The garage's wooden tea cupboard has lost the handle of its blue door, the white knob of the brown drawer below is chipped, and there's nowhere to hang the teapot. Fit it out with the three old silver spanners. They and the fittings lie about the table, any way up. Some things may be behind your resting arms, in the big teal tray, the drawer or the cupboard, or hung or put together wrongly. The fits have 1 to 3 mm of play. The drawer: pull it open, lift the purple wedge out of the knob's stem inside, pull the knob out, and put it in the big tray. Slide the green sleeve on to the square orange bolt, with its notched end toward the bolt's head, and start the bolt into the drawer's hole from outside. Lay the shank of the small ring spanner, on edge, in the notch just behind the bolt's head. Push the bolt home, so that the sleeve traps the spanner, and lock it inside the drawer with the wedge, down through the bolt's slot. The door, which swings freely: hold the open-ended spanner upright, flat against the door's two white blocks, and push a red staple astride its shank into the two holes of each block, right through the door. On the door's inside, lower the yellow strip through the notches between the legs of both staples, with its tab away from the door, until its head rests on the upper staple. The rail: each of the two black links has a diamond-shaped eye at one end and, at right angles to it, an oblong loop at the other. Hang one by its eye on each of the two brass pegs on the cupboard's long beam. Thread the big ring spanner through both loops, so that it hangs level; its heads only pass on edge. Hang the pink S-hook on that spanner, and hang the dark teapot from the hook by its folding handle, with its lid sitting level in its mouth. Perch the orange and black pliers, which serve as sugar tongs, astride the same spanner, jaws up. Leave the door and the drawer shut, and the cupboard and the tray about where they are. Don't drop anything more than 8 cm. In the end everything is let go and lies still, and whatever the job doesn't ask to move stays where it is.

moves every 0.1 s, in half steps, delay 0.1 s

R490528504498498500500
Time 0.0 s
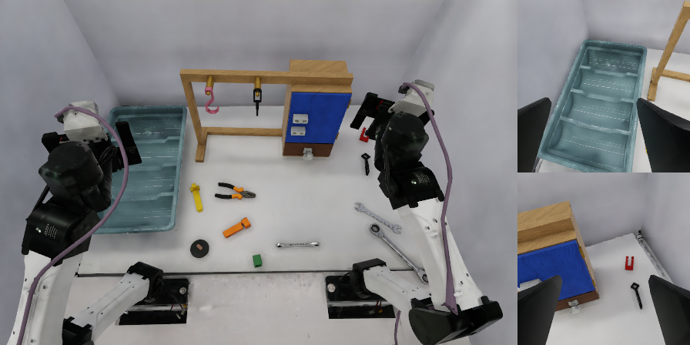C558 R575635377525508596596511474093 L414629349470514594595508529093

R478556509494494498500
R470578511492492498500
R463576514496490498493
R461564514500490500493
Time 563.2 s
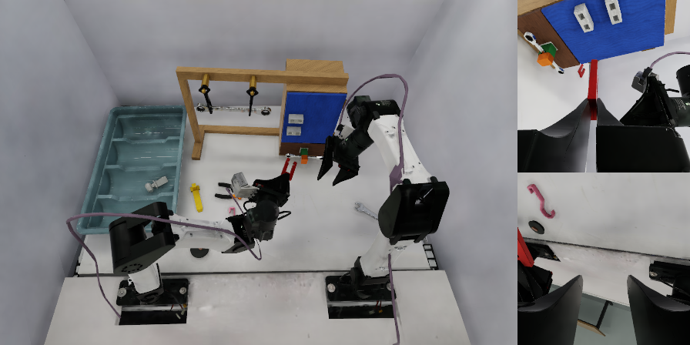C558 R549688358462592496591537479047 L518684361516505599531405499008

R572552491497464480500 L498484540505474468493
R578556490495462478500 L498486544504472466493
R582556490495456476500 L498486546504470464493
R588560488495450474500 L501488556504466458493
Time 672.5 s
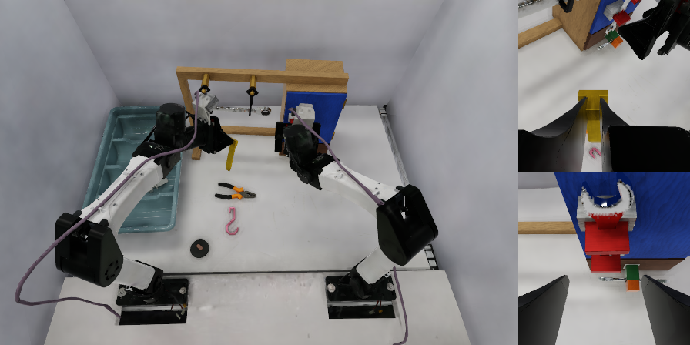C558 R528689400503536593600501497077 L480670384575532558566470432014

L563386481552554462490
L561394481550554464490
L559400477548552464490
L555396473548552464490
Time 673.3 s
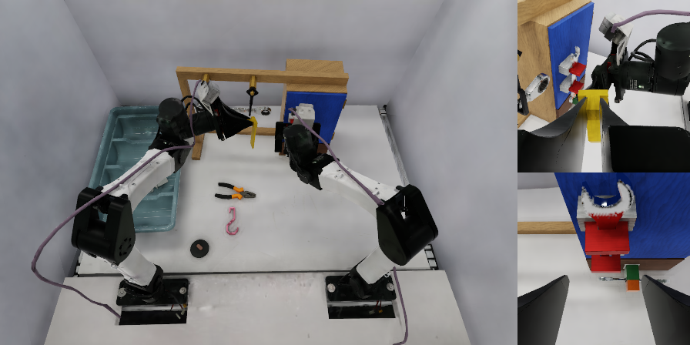C558 R528689400503536593600501497077 L494653387595490531529484406014

L522408457537530480490
L514432453526522489490
L510444459520516493490
L511456467516514495490
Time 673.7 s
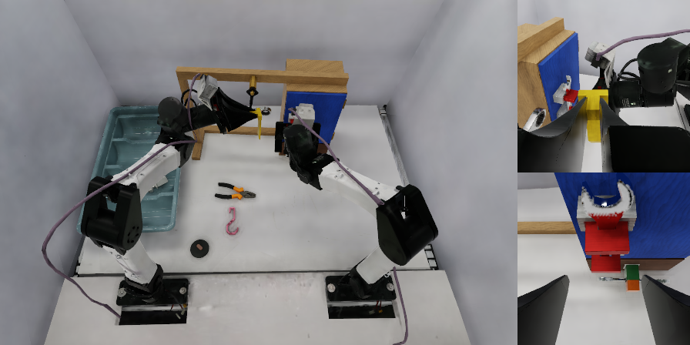C558 R528689400503536593600501497077 L497646386596479519518493402014

L511462469512512497490
L511464471512512497490
L511464473512510497490
L511464473512510497490
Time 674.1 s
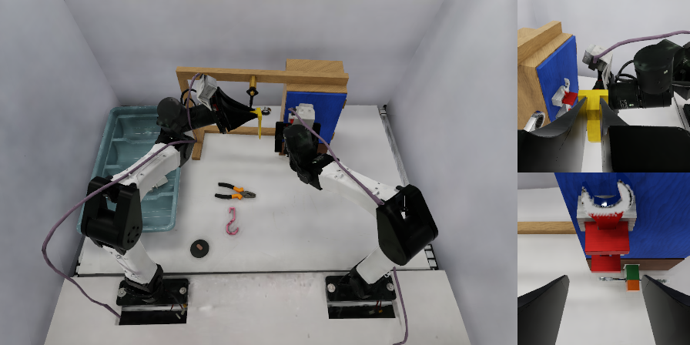C558 R528689400503536593600501497077 L497645385596478518517494402014

L511464473512510497490
L511464473512510497490
L511464473512510497490
L511464473512510497490
L509468476510508498490
L503476482506506498490
L499486488
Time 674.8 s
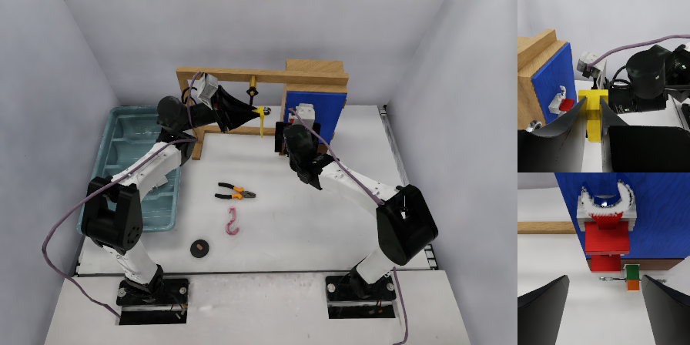C558 R528689400503536593600501497077 L498642383596477514514498401014

L498490492
L498490494
L498490494
L498490494
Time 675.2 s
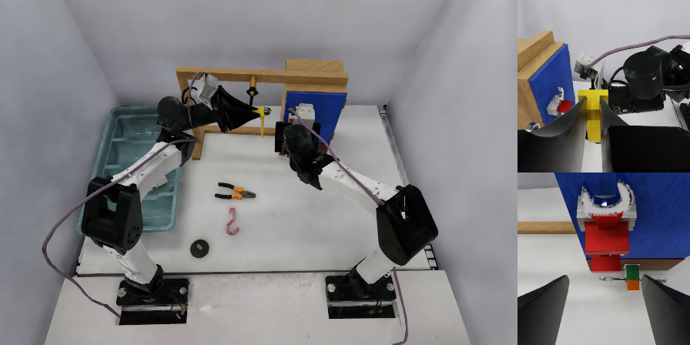C558 R528689400503536593600501497077 L498641382596477513513498401014

L498490494
L498490496
L498490496
L498490496
L498492496
L498492496
L498492496
R501504514 L498492496
R501508524 L498492496
R501510532 L498492496
R498508534 L498494496
R491500532 L498494496
R485488533504496504500 L498494496
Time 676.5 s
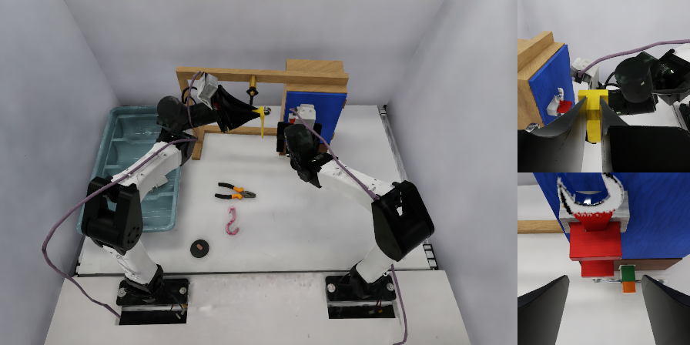C558 R530693402506538592600499494077 L498641382596477513513498401014

R484480535506496504500 L498494496
R484480535506496504500 L498494496
R485482533506496504500 L498494496
R487482527506496504500
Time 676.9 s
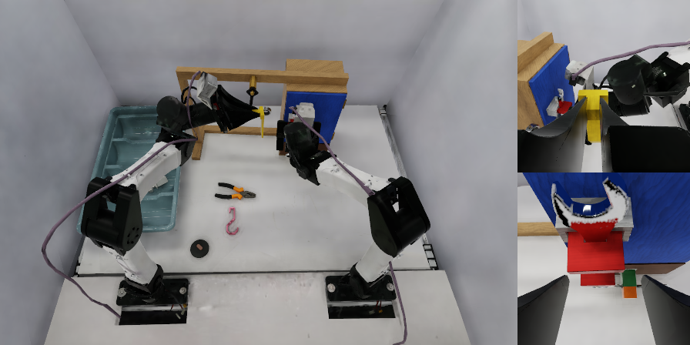C558 R530693405506538592600499494077 L498641382596477513513499401014

R487480523506496504500
R485478519506494504500 L500504502
R485478519506494504500 L500504502
R485480517504496504500 L500504502
